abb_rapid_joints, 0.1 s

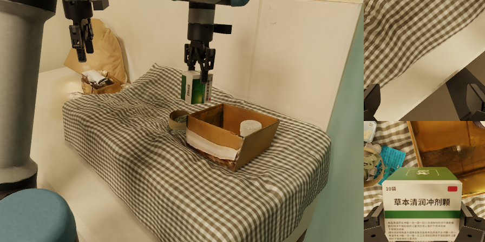R joints -171 -70 79 -91 -93 24, 568 -9 388, -14 -7 -99, -25 -96 11, 64. L joints -203 -116 116 -90 -91 18, 332 222 453, 1 -2 -100, -65 -76 1, 85. Camera -44 -591 699, 60 64 -48, 73 -69 0
T_ROB_R: MoveAbsJ [-171.5,-69.9,79.4,-90.9,-93.1,24.0], vmax, fine, tool0;
T_ROB_R: g_MoveTo 63.5;
T_ROB_L: MoveAbsJ [-203.0,-116.5,115.7,-90.0,-90.6,18.0], vmax, fine, tool0;
T_ROB_L: g_MoveTo 85.0;

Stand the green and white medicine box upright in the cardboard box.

T_ROB_R: MoveAbsJ [-181.1,-76.9,89.5,-99.2,-94.6,2.9], vmax, fine, tool0;
T_ROB_R: g_MoveTo 63.0;
